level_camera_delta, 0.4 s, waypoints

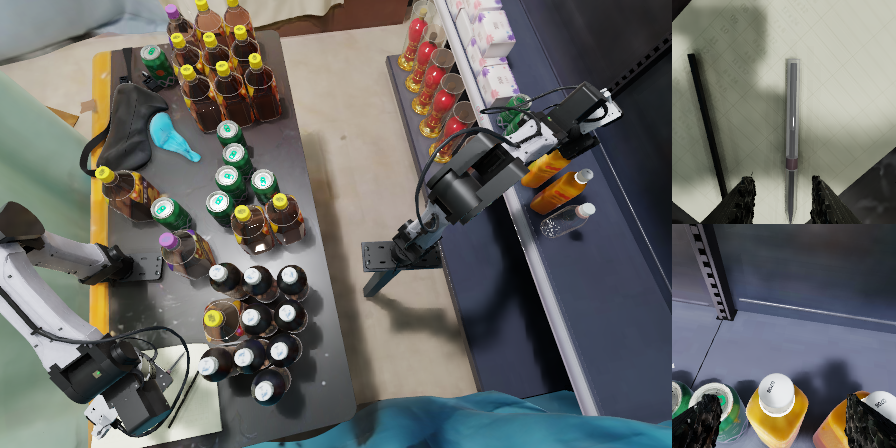R 607 686 467, 81 50 30, 35 -1 -94, 62. L -356 798 -83, -17 96 -22, -82 -1 58, 29. Camera 896, 3 95 32, 100 -4 0

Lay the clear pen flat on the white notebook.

R500500500500500500501 L497460501497499500501
